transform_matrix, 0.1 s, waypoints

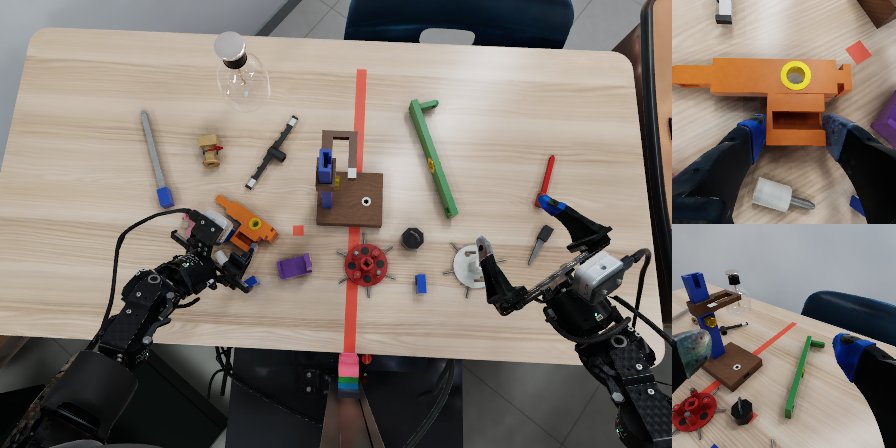R 277 -200 230, 81 58 -1, 58 -81 -1, 92. L 269 187 16, 56 -46 -69, -53 -84 12, 40. Camera 143 19 762, 22 1 -98, 6 -100 0
right matrix: 0.012 0.583 0.812 0.277 -0.005 -0.812 0.583 -0.200 1.000 -0.011 -0.007 0.230; gripper: 0.092
left matrix: 0.638 -0.531 0.557 0.269 -0.299 -0.838 -0.456 0.187 0.709 0.124 -0.694 0.016; gripper: 0.040

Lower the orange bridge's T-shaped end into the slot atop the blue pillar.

right matrix: -0.096 0.641 0.761 0.274 0.047 -0.761 0.647 -0.191 0.994 0.098 0.043 0.230
left matrix: 0.634 -0.532 0.562 0.267 -0.299 -0.838 -0.456 0.190 0.714 0.121 -0.690 0.037; gripper: 0.000
